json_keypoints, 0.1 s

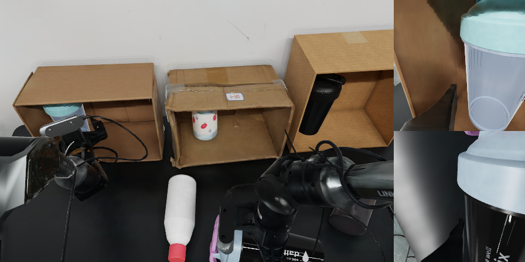R 241 -75 63, -1 -4 -100, 99 -15 0, 81. L 557 372 84, 88 45 -18, 45 -89 0, 93. Camera 15 44 635, 68 1 -73, -2 -100 -3
{"right": {"points": [242.1, -71.1, 183.1, 191.1, -67.5, 63.3, 291.1, -83.2, 63.0]}, "left": {"points": [451.6, 318.2, 105.7, 582.5, 321.4, 84.0, 531.2, 422.2, 84.3]}}

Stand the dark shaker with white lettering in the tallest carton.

{"right": {"points": [246.0, -85.2, 221.0, 210.4, -78.4, 99.3, 291.7, -95.7, 103.0]}, "left": {"points": [426.6, 304.5, 109.7, 557.7, 306.4, 88.6, 506.7, 408.1, 87.8]}}
